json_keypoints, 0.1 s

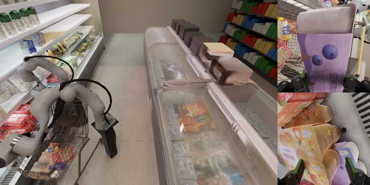R 357 -557 105, 20 -54 -81, -22 78 -58, 88. L 544 325 486, -41 -73 -55, -35 -44 83, 66. Camera 408 1348 1426, -57 -54 -62, -69 72 0
{"right": {"points": [332.7, -491.8, 203.0, 368.7, -599.3, 136.3, 344.6, -515.0, 74.1]}, "left": {"points": [592.5, 412.5, 552.5, 528.5, 306.5, 521.9, 558.7, 344.1, 450.3]}}

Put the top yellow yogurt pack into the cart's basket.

{"right": {"points": [308.3, -476.9, 192.9, 341.1, -582.2, 121.3, 316.4, -495.4, 63.0]}, "left": {"points": [592.5, 412.5, 552.5, 530.4, 308.7, 517.7, 557.0, 341.8, 454.6]}}
